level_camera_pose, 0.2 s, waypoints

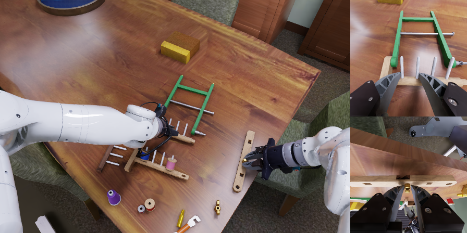R 245 776 373, -60 76 24, -37 0 -93, 13. L -42 769 509, 21 82 53, 93 0 -36, 36. Camera 804, 0 81 59, 100 0 0
R561694343440576524463500407013 L490692377521582553593500464036

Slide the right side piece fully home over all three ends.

R561687343440576524463500407000 L490692377521582554593500464000
